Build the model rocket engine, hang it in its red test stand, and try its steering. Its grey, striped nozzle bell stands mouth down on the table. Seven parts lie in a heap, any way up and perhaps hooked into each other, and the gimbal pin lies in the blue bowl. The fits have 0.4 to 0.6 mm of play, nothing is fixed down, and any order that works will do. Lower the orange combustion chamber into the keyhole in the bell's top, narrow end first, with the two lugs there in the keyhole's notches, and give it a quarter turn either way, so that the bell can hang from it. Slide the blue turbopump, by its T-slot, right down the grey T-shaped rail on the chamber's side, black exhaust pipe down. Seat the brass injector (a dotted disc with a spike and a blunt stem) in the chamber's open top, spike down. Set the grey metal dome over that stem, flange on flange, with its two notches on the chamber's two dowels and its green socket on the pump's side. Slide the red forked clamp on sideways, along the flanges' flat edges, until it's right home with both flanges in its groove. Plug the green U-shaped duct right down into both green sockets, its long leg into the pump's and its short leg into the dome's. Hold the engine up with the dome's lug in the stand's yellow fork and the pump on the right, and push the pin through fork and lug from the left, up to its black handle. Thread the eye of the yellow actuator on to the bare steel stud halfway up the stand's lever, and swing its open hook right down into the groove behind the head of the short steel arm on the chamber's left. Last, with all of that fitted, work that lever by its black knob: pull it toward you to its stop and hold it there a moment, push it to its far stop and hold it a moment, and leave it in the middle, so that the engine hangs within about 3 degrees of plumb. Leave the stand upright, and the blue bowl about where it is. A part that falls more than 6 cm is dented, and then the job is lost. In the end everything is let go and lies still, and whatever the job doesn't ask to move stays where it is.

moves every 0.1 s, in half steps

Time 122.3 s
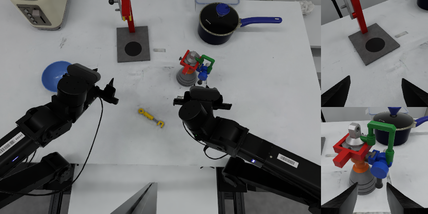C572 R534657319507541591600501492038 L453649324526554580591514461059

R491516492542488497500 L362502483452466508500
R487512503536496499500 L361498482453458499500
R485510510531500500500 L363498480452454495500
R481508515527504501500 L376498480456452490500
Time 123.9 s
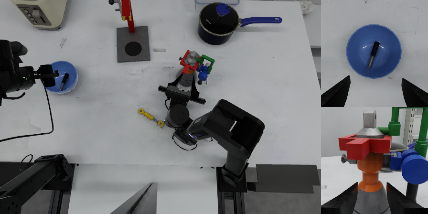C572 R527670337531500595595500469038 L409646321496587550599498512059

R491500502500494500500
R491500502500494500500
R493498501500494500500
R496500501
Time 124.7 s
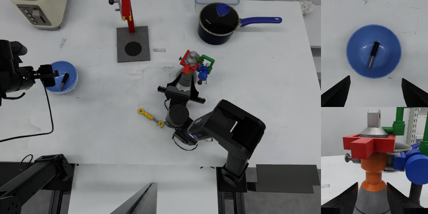C572 R526671338529500596596499471038 L409646321496587550599498512059

R505498516 L499504506498486491467
R511498530503500500500 L499508508495472484467
R512498537 L499514514490450472479
R509498534 L500518518486434467500
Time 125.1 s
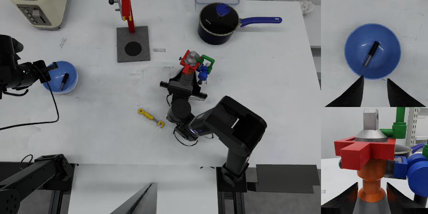C572 R528670343529499596596500471038 L409648323497589545594487533027

R506500526 L499522521487424465500
R502504519 L497522518485422466500
R500502510 L494522518485418469500
R498504504 L495524519484418471500
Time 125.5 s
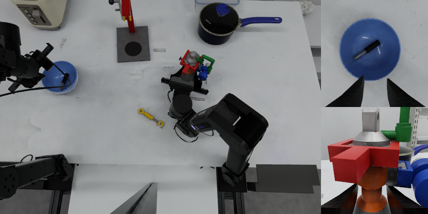C572 R529670346529499596596500471038 L409651328497594535563474574027

R498502501499500498462 L494526518483416475500
R498502501499500498462 L494528518482416478500
R500486500499502498475 L494530515485414481500
R500470500499502498475 L493530513485414484500
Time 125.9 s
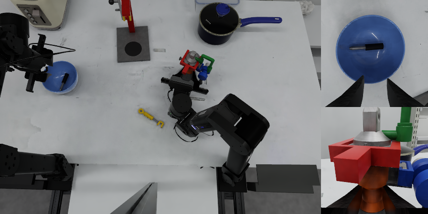C572 R529670346529501596596497471026 L409656332497597524514477596027

R500458500501502502475 L493530513483414485500
R500446500507500505490 L493532513483414488500
R498456501508500506490 L493536511482412491500
R497470503508500506490 L492536509482412494500
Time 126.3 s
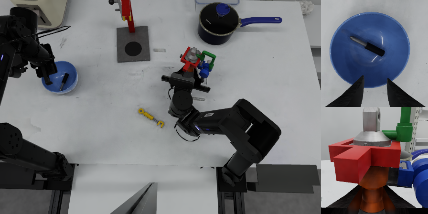C572 R529665346529501596596496471026 L409662337496599513460486591027

R497480503507500505490 L492536509480412498500
R497478503508500506490 L492538506482412500500
R497478503508500506490 L493540504481412502500
R497478503508500506490 L494540502481412505500
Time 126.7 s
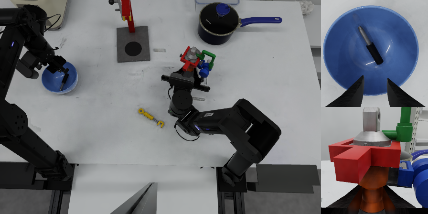C572 R529665346529501596596496471026 L408668340494600501418495558027

R497482500505500506490 L494540499482418507500
R499488498 L495540497484424508500
R500494500 L492548491486450509500
L491556486489476506500
